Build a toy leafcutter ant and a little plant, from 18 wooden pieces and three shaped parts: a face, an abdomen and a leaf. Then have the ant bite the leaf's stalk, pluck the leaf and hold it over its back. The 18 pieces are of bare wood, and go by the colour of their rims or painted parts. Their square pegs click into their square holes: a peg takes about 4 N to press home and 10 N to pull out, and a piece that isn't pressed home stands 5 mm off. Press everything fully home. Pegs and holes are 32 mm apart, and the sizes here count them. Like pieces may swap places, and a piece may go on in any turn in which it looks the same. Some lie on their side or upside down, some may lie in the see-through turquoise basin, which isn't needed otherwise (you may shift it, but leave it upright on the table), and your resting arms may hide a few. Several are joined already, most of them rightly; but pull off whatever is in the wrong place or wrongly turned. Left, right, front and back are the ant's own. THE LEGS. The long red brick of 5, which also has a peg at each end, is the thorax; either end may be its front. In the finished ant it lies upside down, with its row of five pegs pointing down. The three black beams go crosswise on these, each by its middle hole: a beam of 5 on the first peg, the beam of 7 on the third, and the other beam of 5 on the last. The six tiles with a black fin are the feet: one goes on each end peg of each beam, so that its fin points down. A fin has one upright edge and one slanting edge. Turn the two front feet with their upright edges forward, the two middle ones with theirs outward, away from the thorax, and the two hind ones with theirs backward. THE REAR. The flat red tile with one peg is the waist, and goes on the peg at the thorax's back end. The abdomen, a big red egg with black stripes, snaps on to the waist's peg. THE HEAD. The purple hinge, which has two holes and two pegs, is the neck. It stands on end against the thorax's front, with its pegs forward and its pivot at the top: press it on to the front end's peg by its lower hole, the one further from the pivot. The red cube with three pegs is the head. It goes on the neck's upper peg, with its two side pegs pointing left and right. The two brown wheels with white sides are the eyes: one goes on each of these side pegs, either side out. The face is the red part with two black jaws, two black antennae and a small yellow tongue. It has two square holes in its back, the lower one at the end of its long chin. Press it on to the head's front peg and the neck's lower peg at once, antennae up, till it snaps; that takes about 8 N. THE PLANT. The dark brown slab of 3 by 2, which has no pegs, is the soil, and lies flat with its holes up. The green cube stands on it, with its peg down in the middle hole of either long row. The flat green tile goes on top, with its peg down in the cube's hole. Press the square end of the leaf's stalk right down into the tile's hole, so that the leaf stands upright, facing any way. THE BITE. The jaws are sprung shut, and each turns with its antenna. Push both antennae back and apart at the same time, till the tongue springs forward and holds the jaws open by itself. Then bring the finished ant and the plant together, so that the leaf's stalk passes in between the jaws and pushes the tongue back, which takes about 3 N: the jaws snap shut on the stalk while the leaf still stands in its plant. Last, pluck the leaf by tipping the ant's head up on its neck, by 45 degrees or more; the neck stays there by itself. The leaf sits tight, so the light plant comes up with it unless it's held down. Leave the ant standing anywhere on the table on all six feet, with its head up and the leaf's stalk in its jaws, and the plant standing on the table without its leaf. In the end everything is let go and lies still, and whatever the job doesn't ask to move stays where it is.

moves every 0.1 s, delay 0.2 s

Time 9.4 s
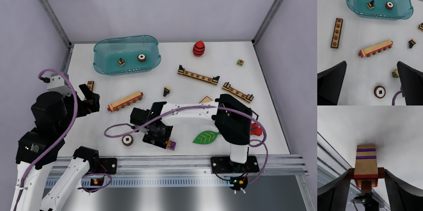C562 R509710316499600498532502595053 L437650340503538593596474507086

R500500500500500500487
R499485500500500501490 L507499507500503498465
R498470501501500502490 L515499515501506497465
R497455501501500504490 L521498522502508495475
R495456501501500504490 L519496519503507495500
R495448502501501506490 L524493523504510493500
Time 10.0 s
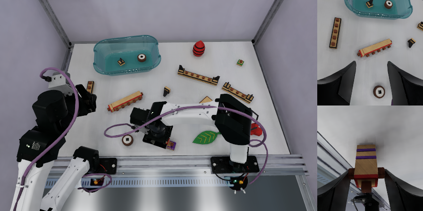C562 R509708316501600498532502595053 L439651343506540592596474505052

R497442501501502506490 L530489526506512491500
R499436500500502505490 L536489532506515490500
R499431499500503507490 L539492534506516489500
R501430499499504508490 L540490532507517488500
R504432498499505508490 L539488530508517487500
